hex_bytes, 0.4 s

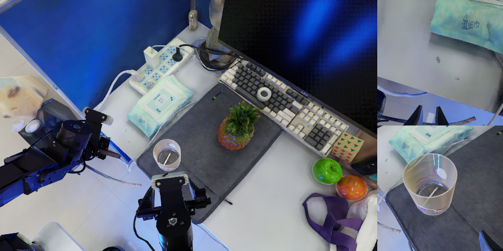R -39 625 95, -13 57 81, 99 0 16, 87. L -241 677 236, 21 80 57, 93 2 -37, 11. Camera 773, 1 92 38, 100 -1 0

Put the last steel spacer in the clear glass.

80080080080080080000272457187D8109EC7D5E1B
